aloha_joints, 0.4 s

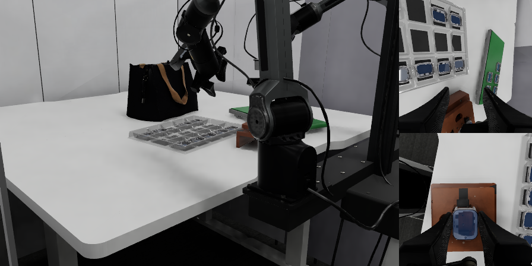R joints 45 108 -72 22 48 -72, 235 18 102, -8 35 -93, 97 23 1, 36. L joints -14 100 -64 -57 41 18, 368 82 159, 27 -66 -70, 1 -73 68, 46. Camera -343 810 302, 70 -66 -27, -68 -73 0
[-0.250, 1.746, -1.116, -0.987, 0.723, 0.309, 0.46, 0.792, 1.887, -1.250, 0.379, 0.834, -1.258, 0.36]

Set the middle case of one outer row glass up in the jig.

[-0.250, 1.746, -1.116, -0.987, 0.722, 0.309, 0.47, 0.798, 1.889, -1.237, 0.371, 0.823, -1.264, 0.31]
